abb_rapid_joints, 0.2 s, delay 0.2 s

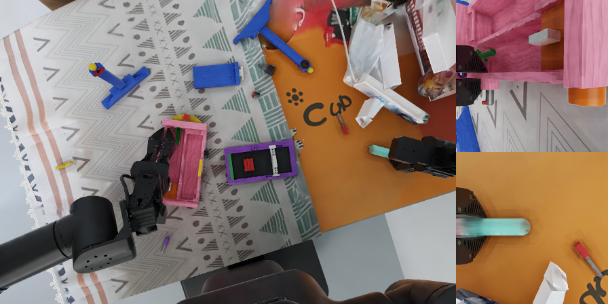R joints -72 -129 113 -142 -14 40 42, 117 -488 16, 0 0 -100, 84 -54 0, 23. L joints -58 58 -95 -137 -90 -15 -64, 356 79 39, 65 -30 -70, 42 91 0, 7. Camera 271 -55 808, -1 -1 -100, -31 -95 1
T_ROB_R: MoveAbsJ [-72.0,-129.2,112.8,-142.3,-13.9,39.6,41.9], vmax, fine, tool0;
T_ROB_R: g_MoveTo 23.4;
T_ROB_L: MoveAbsJ [-57.9,58.4,-94.6,-137.4,-89.8,-15.1,-64.0], vmax, fine, tool0;
T_ROB_L: g_MoveTo 7.2;

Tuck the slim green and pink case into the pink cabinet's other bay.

T_ROB_R: MoveAbsJ [-70.9,-133.5,107.0,-145.7,-14.2,39.7,46.7], vmax, fine, tool0;
T_ROB_R: g_MoveTo 0.0;
T_ROB_L: g_MoveTo 0.0;
